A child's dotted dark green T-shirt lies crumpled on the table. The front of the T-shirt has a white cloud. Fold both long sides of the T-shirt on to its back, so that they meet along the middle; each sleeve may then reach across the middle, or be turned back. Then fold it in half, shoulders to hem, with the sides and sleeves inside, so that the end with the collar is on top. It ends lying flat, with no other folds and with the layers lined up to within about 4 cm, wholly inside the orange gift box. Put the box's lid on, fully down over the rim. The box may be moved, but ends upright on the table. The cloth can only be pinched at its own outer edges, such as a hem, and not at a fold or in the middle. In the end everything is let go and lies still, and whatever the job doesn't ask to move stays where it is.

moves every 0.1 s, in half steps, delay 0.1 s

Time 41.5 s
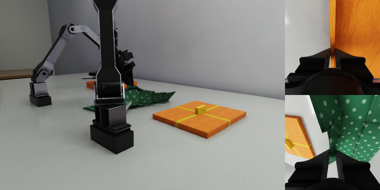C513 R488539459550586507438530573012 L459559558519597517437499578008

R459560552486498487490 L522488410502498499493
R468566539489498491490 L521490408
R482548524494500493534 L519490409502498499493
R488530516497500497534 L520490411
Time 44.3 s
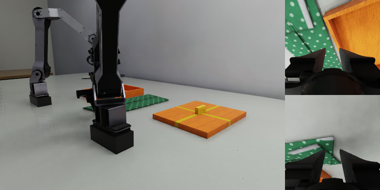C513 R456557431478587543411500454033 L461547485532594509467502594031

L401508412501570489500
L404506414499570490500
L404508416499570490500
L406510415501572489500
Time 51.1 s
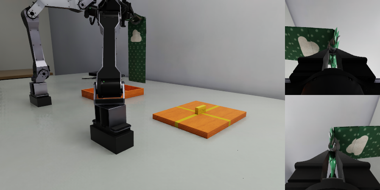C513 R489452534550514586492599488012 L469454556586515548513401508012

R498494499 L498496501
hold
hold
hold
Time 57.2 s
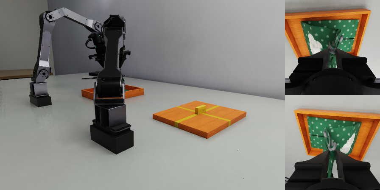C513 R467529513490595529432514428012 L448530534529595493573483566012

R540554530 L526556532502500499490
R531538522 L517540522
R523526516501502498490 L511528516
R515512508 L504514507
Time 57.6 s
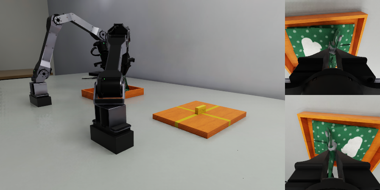C513 R472538518491595529432516428012 L453539539529595493573482566012

R509502504 L502504506
R509500502
R509500502
R508500500
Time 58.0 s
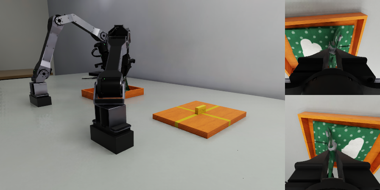C513 R473539519492595530432517428012 L454540540529595494573482566012

R508500500
R506498500
R504500501
hold
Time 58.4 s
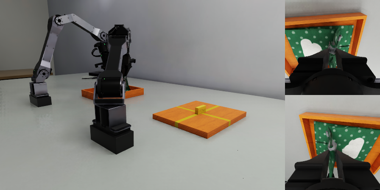C513 R474539519492595531432517429012 L454540540529595494573482566012

hold
hold
R499500498500502500524 L498500501500500500523
R499500498500502500524 L498498501500500500523
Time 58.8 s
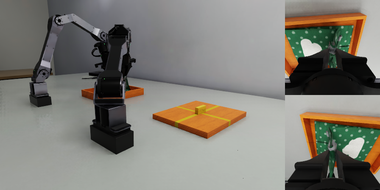C513 R474539520492595531432518429014 L454540540530595494573482566014

R499500498500500500517 L498498501500500500517
hold
R509498508505494503500 L507500508498506494500
R517500514509486502500 L515502516497514490500
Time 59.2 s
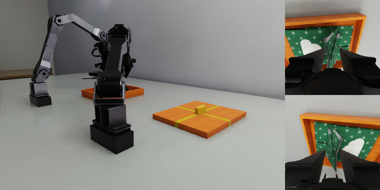C513 R474539520492595531432518429034 L454540541530595494573481565033

R536504516518480503500 L519498536497524482500
R546504516523474506500 L521498550495532476500
R551498462519500509507 L475478557495518483500
R547494418515526510507 L432460553496504493500
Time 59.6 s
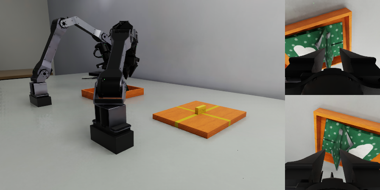C513 R482538523486589543442528423035 L457539548540590485581472551033

R537486370514544513500 L413454532494476495500
R534484340515556514500 L419458515492456494500
R545484312517566514500 L424474491488442493500
R552482293517574516500 L430488481486432494500
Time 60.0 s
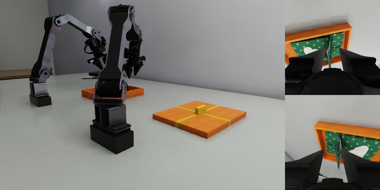C513 R487535510490584553427530439040 L441531554547588489569472567033

R558486287517578516500 L430496475484430494500
R564492285520580517500 L432496474483430492500
R581506299520580517500 L433496476483428492500
R593516319517576516500 L432496474486428494500
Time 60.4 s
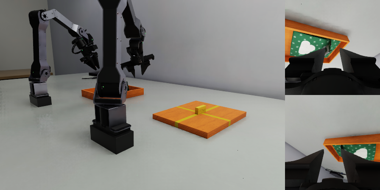C513 R497530483506578562407527476040 L428529551552585505524479595033

R601530347514568513500 L433494476486430494500
R600534381512558511500 L431494477486430494500
R600534402512554511500 L431496479486428494500
R601530406512554513500 L433494478486428494500
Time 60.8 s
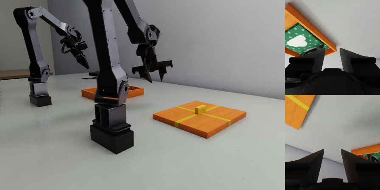C513 R519534457530573562405519524040 L415527546549584523472491596033

R602528407514554513500 L433494478486430494500
R602528407514554513500 L431494479486428494500
R599532412514550511500 L436496479486432496500
R595538418512548511500 L440496480488438495500
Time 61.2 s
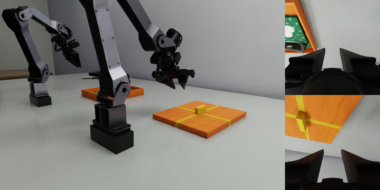C513 R541538439547569555420508559040 L402525543537585538428501569033

R573548445507532510500 L459498483491458496500
R556554469504518507500 L473500487493474498500
R534544488502506506500 L488502493496488499500
R520530496 L494506495496494499500
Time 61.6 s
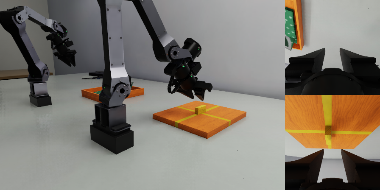C513 R555547428554570547433502574040 L395524541529586542412506547033

R509514502 L498504494
R503502503 L499504496
L499504496
L499504496
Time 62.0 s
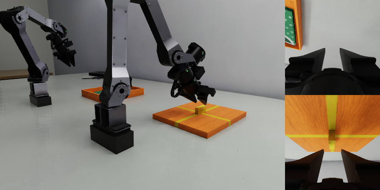C513 R557549428554570547434500575040 L395524541528586542411507546033

L499504496
hold
hold
hold
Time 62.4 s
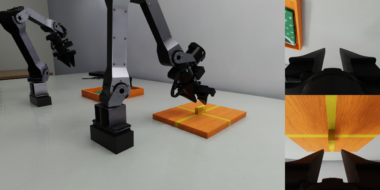C513 R557549428553570547434500575040 L395524541528586542411507545033

hold
R502510501
R504520501
R504532501
R504538501
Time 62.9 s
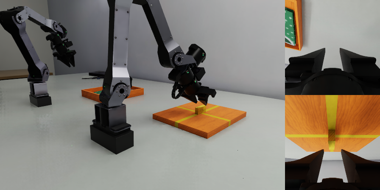C513 R558551429554569548433500574040 L395524541528586542411507545033

R502532499
R499526496
R497514497500502500460
R497508497500502500460
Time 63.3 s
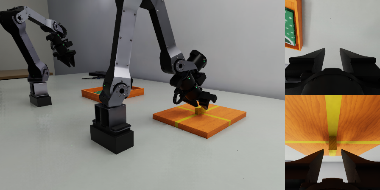C513 R559555430554569548433500574033 L395524541528586542411507545033

R497506497499500502475
R497506497499500502488
R497504497499502502488
R497504497498502501488
R498504499
hold
R499504496
R497504497
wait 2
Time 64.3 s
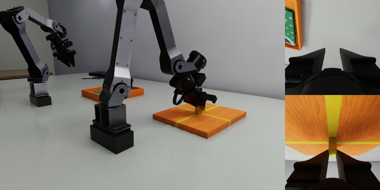C513 R559555429554569548433501575014 L395524541528586542411507545033

hold
hold
R495486504
R492472509
R478438525
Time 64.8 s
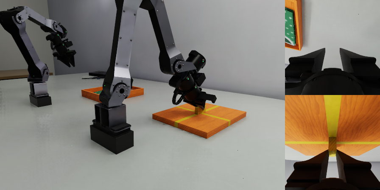C513 R558555429554570547434501575014 L395524541528586542411507545033

R471404542
R452408572507494494490
R441426590510494491490
R417460600507492496490
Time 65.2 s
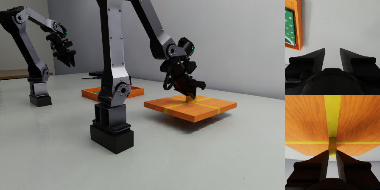C513 R549545436553572545434501575014 L395524541528586542411507545033

R410476599505494496490
R408478604507494496490
R408478606508494498490
R406480607506494498490
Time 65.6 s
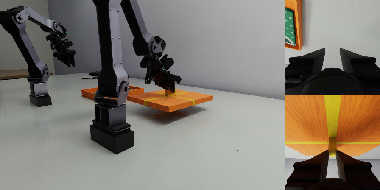C513 R530543453553572545434502575014 L395524541528586542411507545033

R406480607506494498490
R405480609506494498490
R403480610506496500490
R403480610506496500490
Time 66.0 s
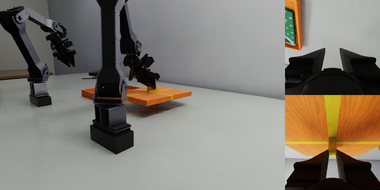C513 R512543471553572546433503574014 L395524541528586542411507545033

R401480610506494500490
R401480610506496500490
R400480613509496502490
R400480613509496502490
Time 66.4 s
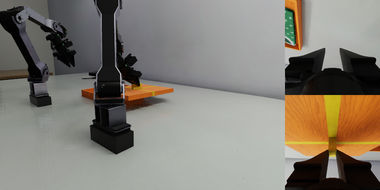C513 R493543489553572546432504573014 L395524541528586542411507545033

R402480612507496502490
R400482613507496502490
R400480615509498504490
R406482607509498504490
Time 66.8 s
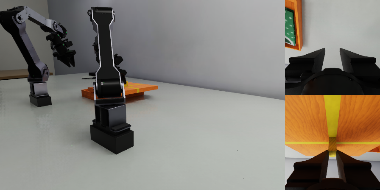C513 R475543507552571547430504572014 L395524541528586542411507545033

R415480600509498504490
R437478577509498504490
R454476557509498504490
R474476533507500504490
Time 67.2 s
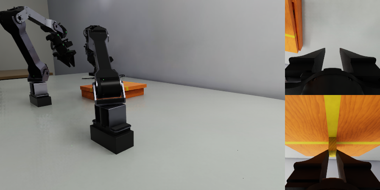C513 R462544521552571548430504571014 L395524541528586542411507545033

R489476518507500504490
R495476512507500504490
R496480507507500504490
R496480507505500503490
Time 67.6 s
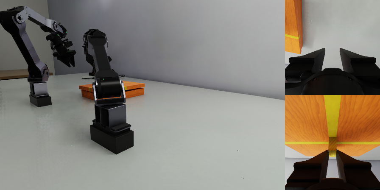C513 R460543524552571548430503571014 L395524541528586542411507545033

R496480507505500503490
R498484507505500503490
R499492502
R498496501
